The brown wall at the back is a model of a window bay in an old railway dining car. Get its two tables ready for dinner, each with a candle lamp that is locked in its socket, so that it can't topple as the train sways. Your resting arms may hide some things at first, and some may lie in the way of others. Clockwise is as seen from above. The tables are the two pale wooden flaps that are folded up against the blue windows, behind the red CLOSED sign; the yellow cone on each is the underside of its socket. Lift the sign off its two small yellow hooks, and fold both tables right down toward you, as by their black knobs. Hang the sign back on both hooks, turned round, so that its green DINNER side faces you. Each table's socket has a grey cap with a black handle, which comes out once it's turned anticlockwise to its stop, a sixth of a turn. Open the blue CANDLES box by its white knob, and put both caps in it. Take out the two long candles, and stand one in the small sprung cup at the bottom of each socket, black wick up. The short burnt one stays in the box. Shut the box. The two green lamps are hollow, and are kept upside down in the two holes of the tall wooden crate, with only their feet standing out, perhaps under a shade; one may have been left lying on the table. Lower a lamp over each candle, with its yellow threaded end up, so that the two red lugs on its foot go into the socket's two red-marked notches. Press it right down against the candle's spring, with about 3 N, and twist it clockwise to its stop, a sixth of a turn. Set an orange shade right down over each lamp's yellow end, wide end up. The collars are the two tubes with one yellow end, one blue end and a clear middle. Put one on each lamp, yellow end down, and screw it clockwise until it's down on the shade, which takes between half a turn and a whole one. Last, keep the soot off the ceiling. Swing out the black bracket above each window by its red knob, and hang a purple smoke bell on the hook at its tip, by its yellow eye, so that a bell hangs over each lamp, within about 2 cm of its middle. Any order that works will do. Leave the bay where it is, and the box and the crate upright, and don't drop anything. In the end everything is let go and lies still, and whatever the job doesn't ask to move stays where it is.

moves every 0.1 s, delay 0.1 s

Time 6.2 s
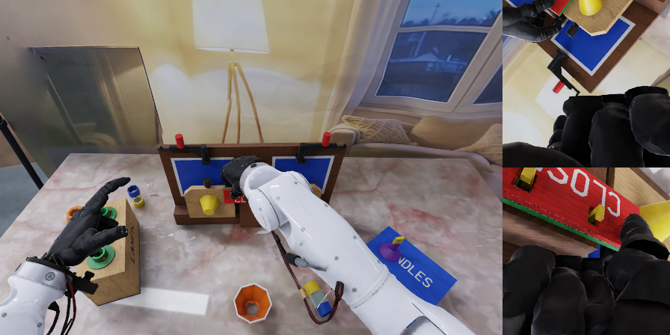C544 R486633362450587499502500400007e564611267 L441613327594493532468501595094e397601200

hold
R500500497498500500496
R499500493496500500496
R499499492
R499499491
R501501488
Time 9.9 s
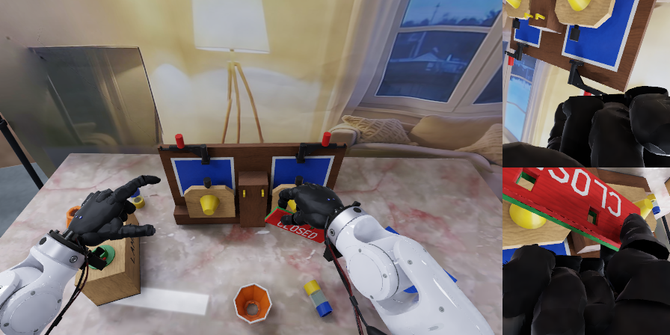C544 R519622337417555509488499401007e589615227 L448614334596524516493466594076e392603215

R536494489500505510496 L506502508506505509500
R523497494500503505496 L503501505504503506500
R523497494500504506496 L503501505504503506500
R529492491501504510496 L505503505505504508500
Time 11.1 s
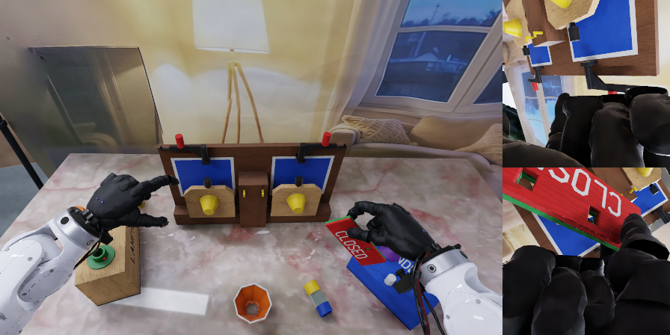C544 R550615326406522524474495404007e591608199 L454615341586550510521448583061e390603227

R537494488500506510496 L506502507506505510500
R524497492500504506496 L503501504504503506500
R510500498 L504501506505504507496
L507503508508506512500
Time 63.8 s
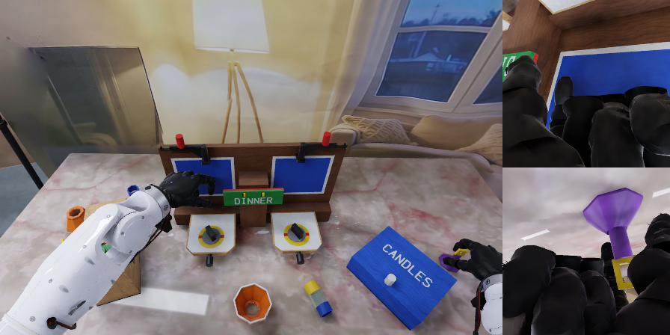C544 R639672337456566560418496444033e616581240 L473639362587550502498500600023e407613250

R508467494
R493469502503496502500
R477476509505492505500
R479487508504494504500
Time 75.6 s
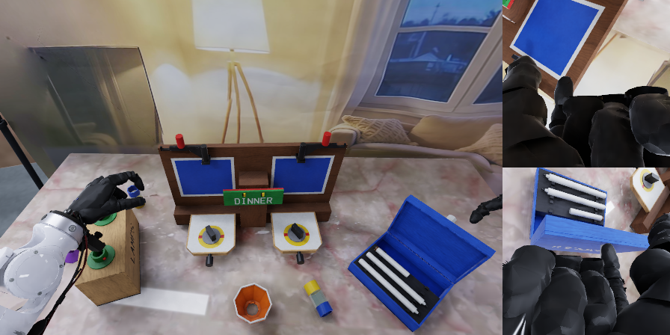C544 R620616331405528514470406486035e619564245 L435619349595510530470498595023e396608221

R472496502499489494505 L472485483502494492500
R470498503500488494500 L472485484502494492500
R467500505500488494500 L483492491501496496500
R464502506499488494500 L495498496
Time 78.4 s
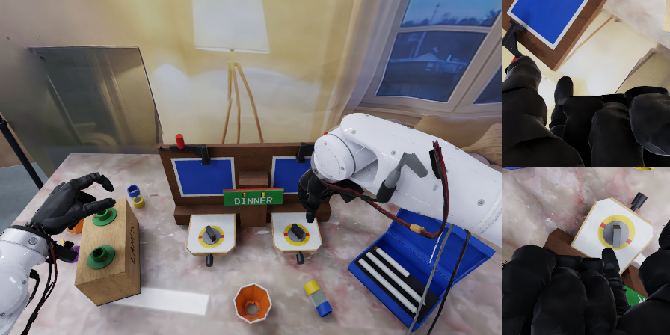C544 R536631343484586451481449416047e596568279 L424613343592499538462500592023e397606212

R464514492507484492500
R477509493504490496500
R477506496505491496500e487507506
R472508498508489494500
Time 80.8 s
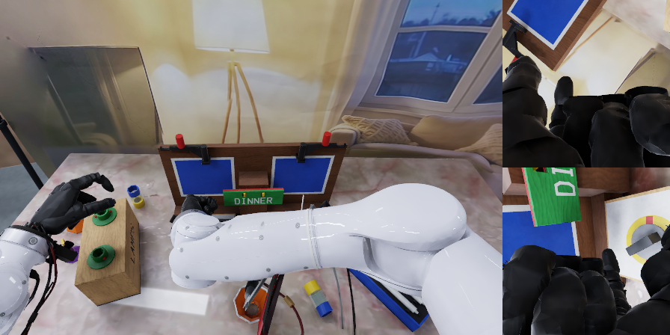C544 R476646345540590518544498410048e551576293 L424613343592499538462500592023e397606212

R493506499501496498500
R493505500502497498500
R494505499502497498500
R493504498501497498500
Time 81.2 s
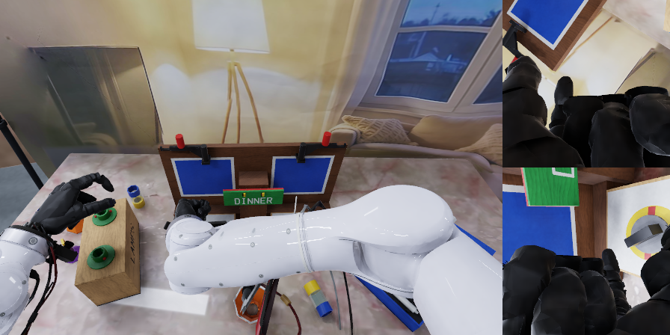C544 R473648345542588523549500413048e548576293 L424613343592499538462500592023e397606212

R495504499501497498500
R497503499
R499502499
hold
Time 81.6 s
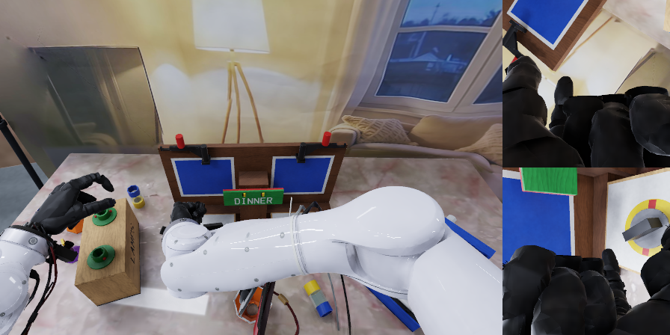C544 R472649345543587526552500415048e546577293 L424613343592499538462500592024e397606212

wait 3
R502510504500498501500
R504517507500497501500
R508519508500498499500
R505511505
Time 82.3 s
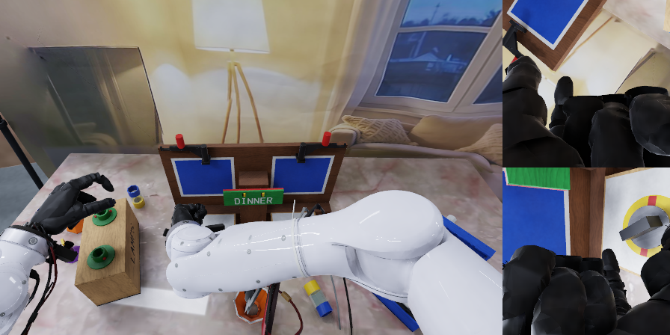C544 R471653346541587527555500417048e546578292 L424613343592499538462500592024e397606212

R504509504
R502509505
R503510504
R502508503
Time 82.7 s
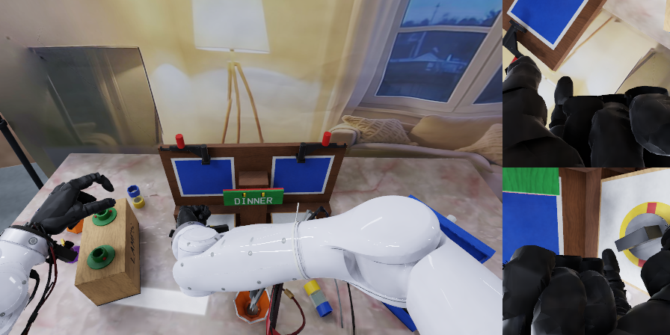C544 R473656348542587528555500417048e546580292 L424613343592499538462500592024e397606212

R501507502
R501507503
R501507503
R501506502
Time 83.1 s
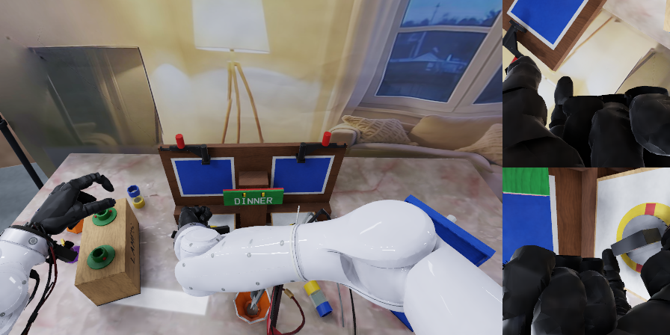C544 R473659349542587528555500417048e546581291 L424613343592499538462500592024e397606212

R501503501500500500460
R500501500500500500460
R501500501500500500471
R501500501500500500471
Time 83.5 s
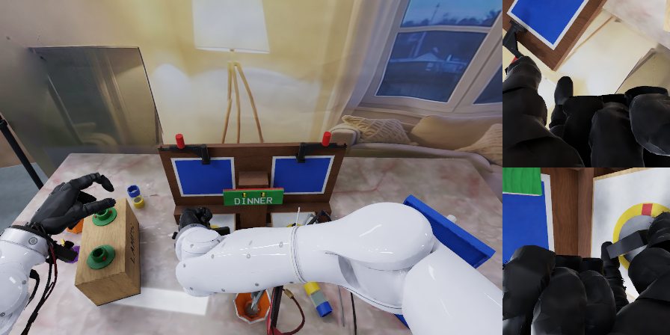C544 R473660349542587527556500417032e545582291 L424613343592499538462500592024e397606212

R501500501500500500471
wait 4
R500500500500494500490
R499500500500489500490
R501500500500488500490
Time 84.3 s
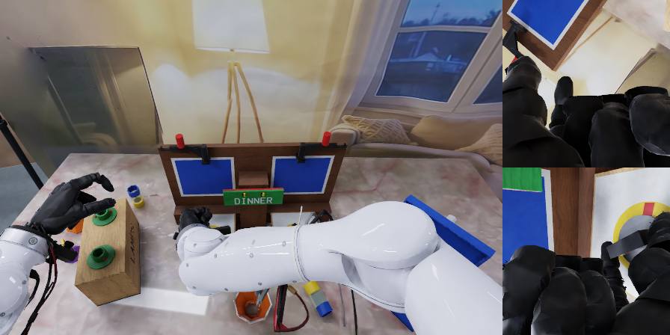C544 R473660350540587530560500420032e547582291 L424613343592499538462500592024e397606212

R501500500500489500490
R501500500500489500490
R500500500500489500490
R501500500500489500490
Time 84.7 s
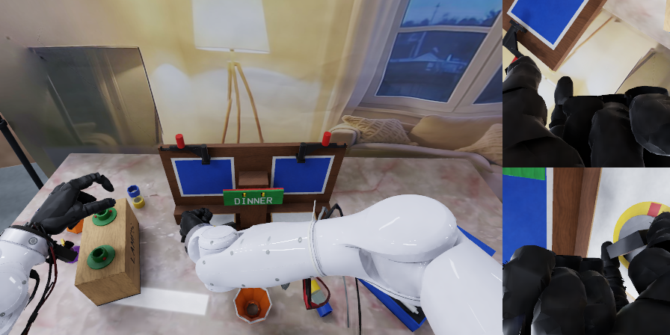C544 R473660350534587536573500431032e552579292 L424613343592499538462500592024e397606212

R501500501501488500490
R500500501501489500490
R500500500500489500490
R501500500500489500490
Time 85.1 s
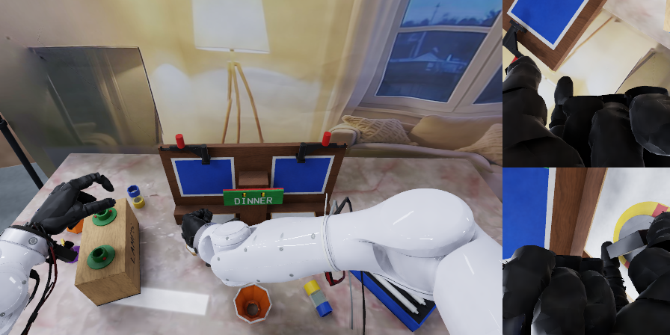C544 R473661350527587541583500444032e556577293 L424613343592499538462500592024e397606212

R501500501500489500490
R500500501500489500490
R501499501500489499490
R501500500500489500490
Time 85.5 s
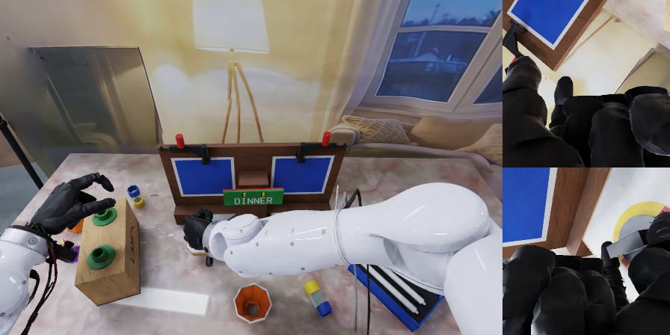C544 R472661350520587545591500459032e559575293 L424613343592499538462500592024e397606212

R501500501501489500490e507499500
R501500501501489500490
R500500501500490500490
R500500501500490500490
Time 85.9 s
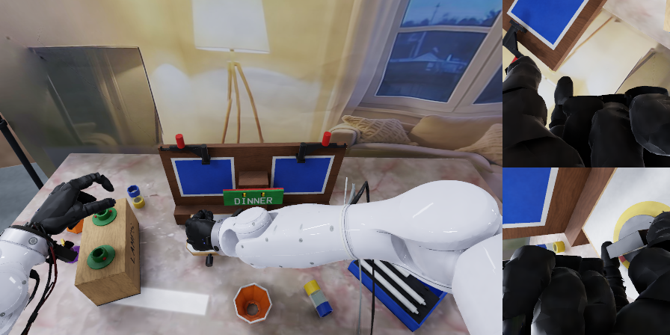C544 R472660349512587548597500474032e561574293 L424613343592499538462500592024e397606212

R501500501500489500490
R501500501500489500490
R500500501500489499490
R500500501500489499490
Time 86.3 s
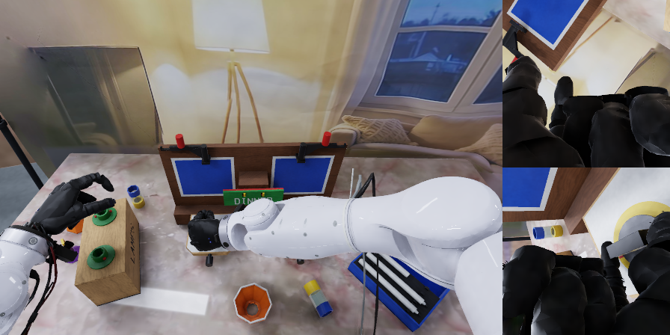C544 R472660349504587549600501490032e562573294 L424613343592499538462500592024e397606212

R500499502501489500490
R500500501501489500490
R500500501501489500490
R500500502500494500490
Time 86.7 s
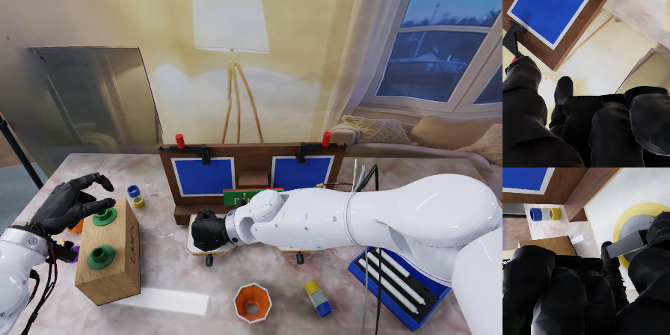C544 R472660349496587549600501507032e561572294 L424613343592499538462500592024e397606212

hold
R500500501501503499490
R500500501501506500490
R500499501500504500490
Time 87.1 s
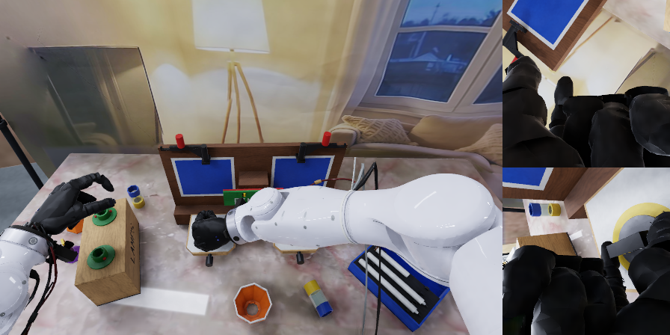C544 R472661349496587549600500508032e560572294 L424613343592499538462500592024e397606212

R500500500
R500497501
R500494501
R500491501
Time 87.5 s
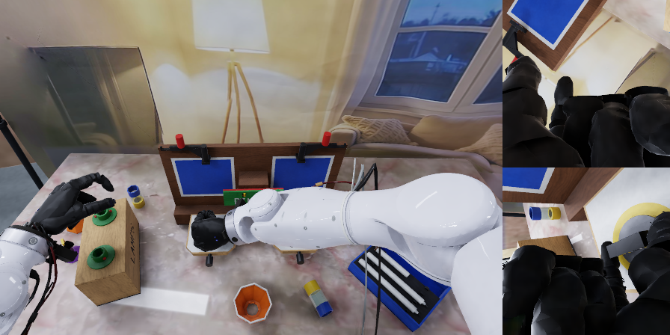C544 R472660349497587549600500506032e560571294 L424613343592499538462500592024e397606212

R500491501
R500494501
R500497501
hold
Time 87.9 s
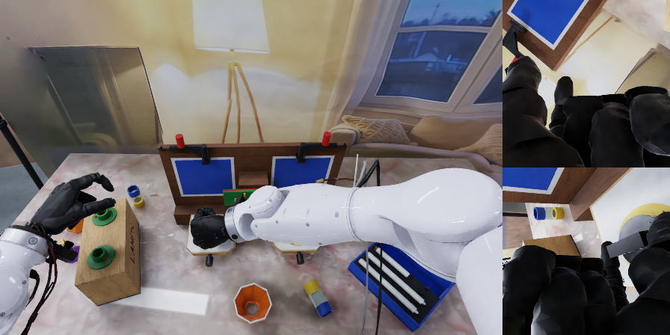C544 R472658349497587549600500506032e562570294 L424613343592499538462500592024e397606212

hold
R504491500499502501490
R507484499499505501490
R517481499499510501490
R523482495498513501490
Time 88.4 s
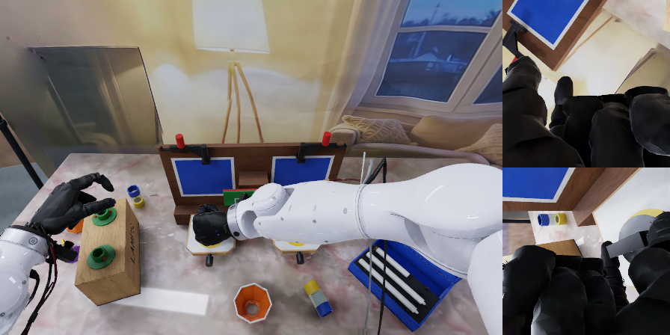C544 R475654350500587549600500499032e566567294 L424613343592499538462500592024e397606212

R531486494497513500490
R532488494498513500490
R527491496499511500490
R526492493499510500490
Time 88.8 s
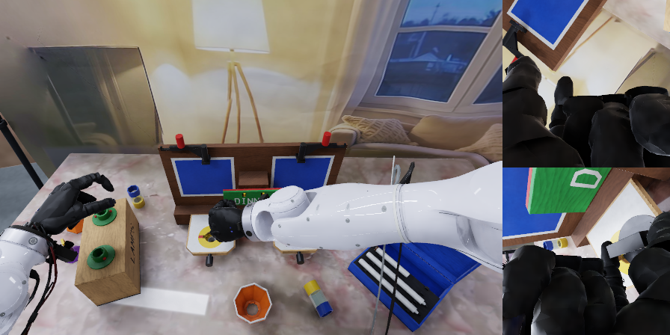C544 R488649348509589545598500480032e578563291 L424613343592499538462500592024e397606212

R530493493499511499490
R532494493499511499490e528500486
R533496491499510499490e528502485
R533497490499510499490
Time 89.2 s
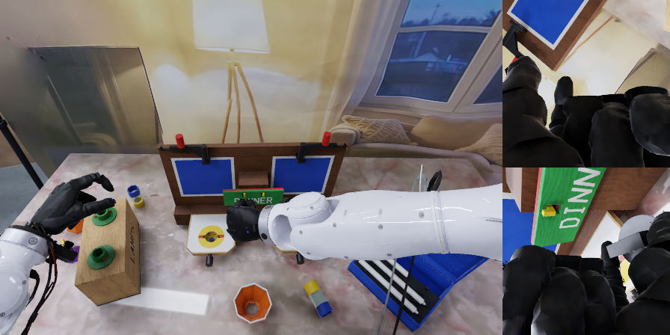C544 R500646346518589543593498465032e587561286 L424613343592499538462500592024e397606212

R533497490500510499490
R534497492500511499490
R535498491500511499490
R534498492500510499490
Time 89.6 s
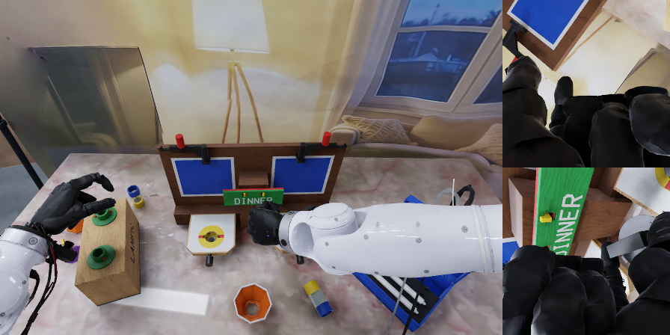C544 R514645342526588539587497450032e597560280 L424613343592499538462500592024e397606212

R534498492500510499490
R536497493500510499490
R535498493500510499490e521503477
R535498494501510499490e520505476
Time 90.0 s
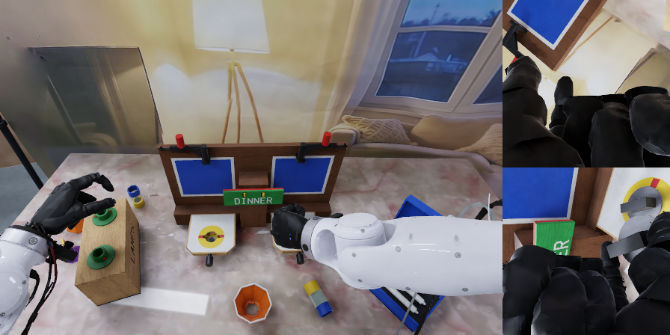C544 R529644340533588535578495438032e605559272 L424613343592499538462500592024e397606212

R534499493501510500490
R534499493500510500490
R535499493500509500490
R536499493501509500490
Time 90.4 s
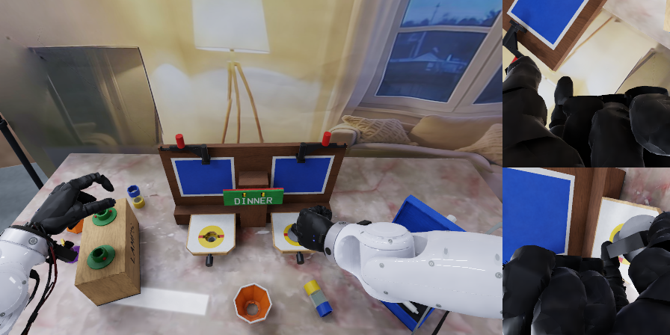C544 R543643337538587531568496427032e612560263 L424613343592499538462500592024e397606212

R536500493501509499490
R535501493501509499490
R535500494501509500490
R535501493501509500490
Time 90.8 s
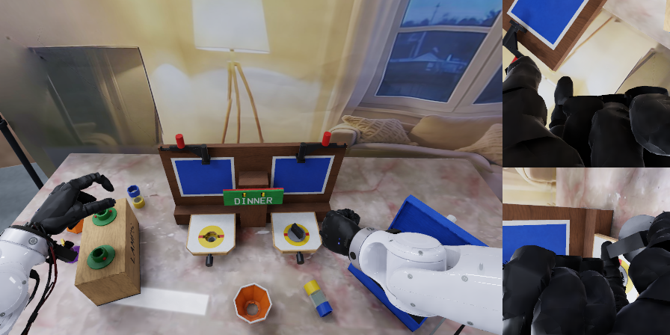C544 R558642334543586527558496419032e617559254 L424613343592499538462500592024e397606212

R535501494501509499490
R536503494501509499490
R535503494501508500490e507503477
R536506494500509500490e506504478
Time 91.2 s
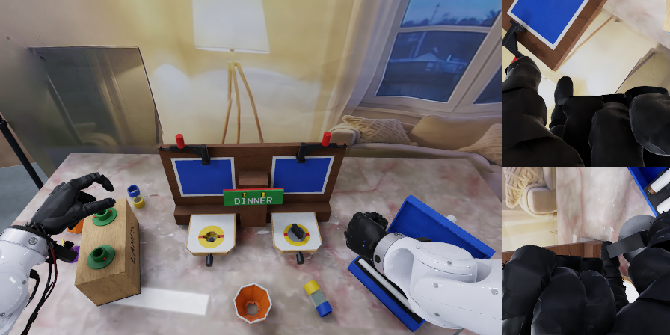C544 R572642332547585523548498412032e620559245 L424613343592499538462500592024e397606212

R536507495500509500490
R535508495501509500490
R535509495501509500490
R535512493500508500490
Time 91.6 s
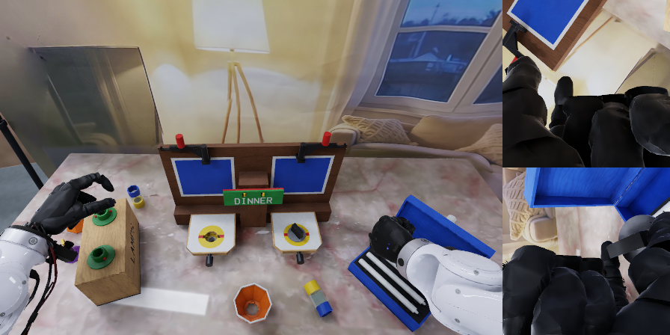C544 R586645330549585518536499407032e621559238 L424613343592499538462500592024e397606212

R535513493500508501490
R535515491500508501490
R534516490500508501490
R530516490499508501490
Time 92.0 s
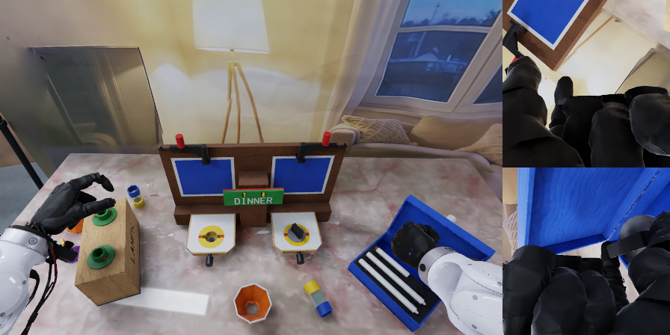C544 R600649327550586514525501403032e622559234 L424613343592499538462500592024e397606212

R519511493499505500490
R514510494499503500490
R514510493499503501490
R515510493499504501490
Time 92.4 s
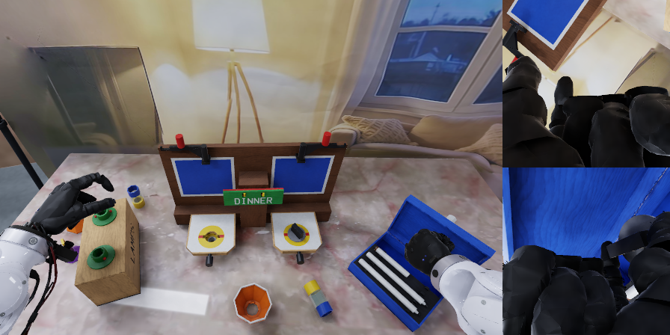C544 R608653325550586509518500402032e622559233 L424613343592499538462500592024e397606212

R512508494500503500490
R509507495500502500490
R507507495
R507505496499502500490
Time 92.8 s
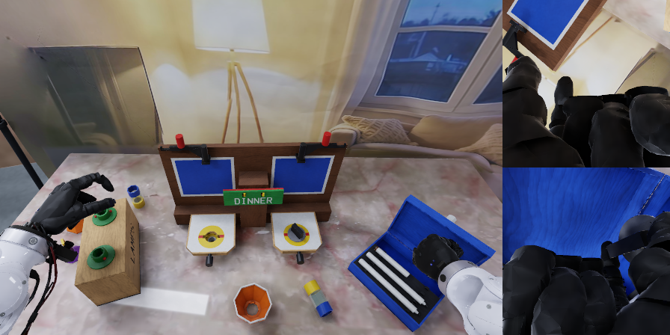C544 R612656323550586508514501401032e622559232 L424613343592499538462500592024e397606212

R507505496
R506505497500502501490
R505505496
R503504497
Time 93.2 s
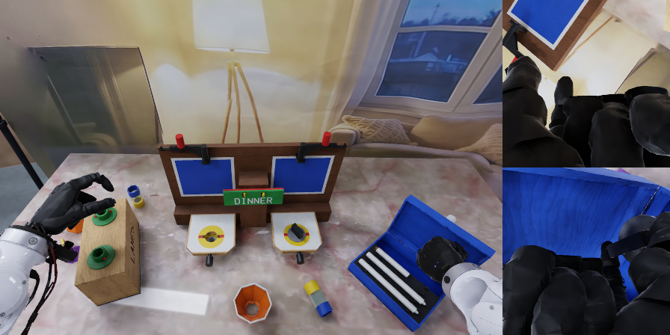C544 R615657322549587506511501401032e622559232 L424613343592499538462500592024e397606212

R501503498
R500502499
R499502499
R499501499
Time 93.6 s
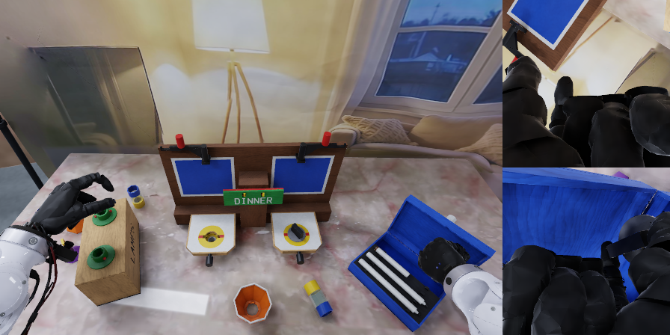C544 R616658321549587506511500401032e622560232 L424613343592499538462500592024e397606212

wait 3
R500509499
R500517499
R500520498
R500517499
R500514499
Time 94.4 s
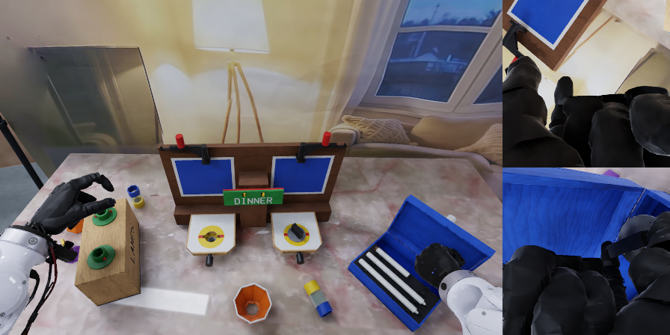C544 R616663321549587506511501401032e622561236 L424613343592499538462500592024e397606212

R500511500
R500508500
R500507500
R500507500
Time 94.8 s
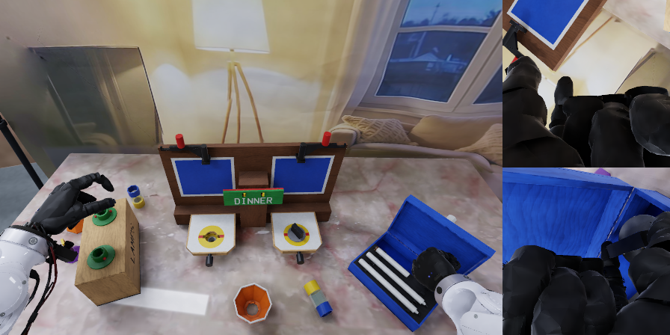C544 R616667321549587506511500401032e621563239 L424613343592499538462500592024e397606212

R500508500
R500508500
R500505500499500499516
R500502499499501499516
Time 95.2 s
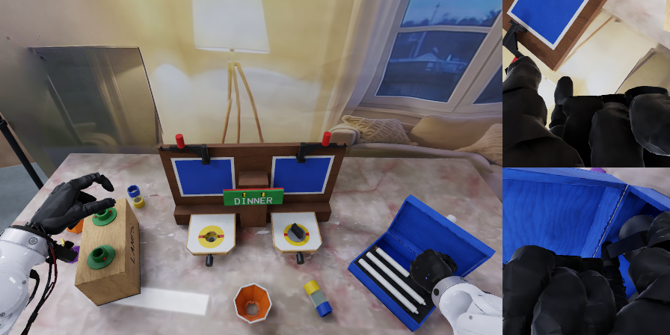C544 R616670321549587506511501401032e620564241 L424613343592499538462500592024e397606212

R500501499499501500515
R500502498
R500502498
R500502498
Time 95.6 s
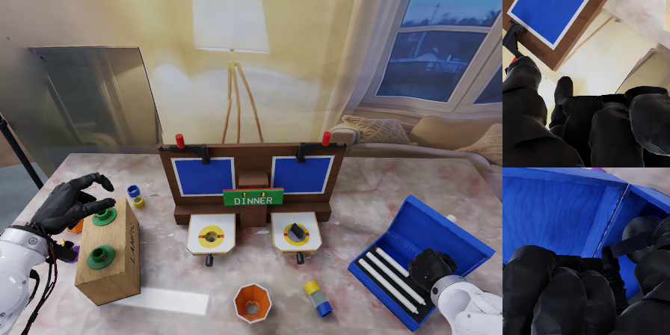C544 R616670322549587505510500401041e620564241 L424613343592499538462500592024e397606212

R500501498
R500501498
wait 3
R498493501
R495486503
R490474508
R486464514
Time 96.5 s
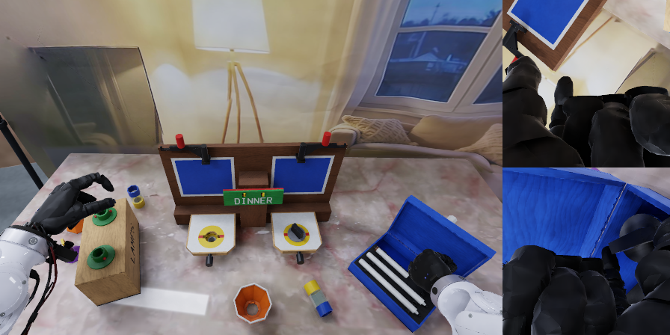C544 R614668320550587503510497401042e621563240 L424613343592499538462500592024e397606212

R476469517503497501500
R468479516504495502500
R465486514502495503500
R463487514502495503500
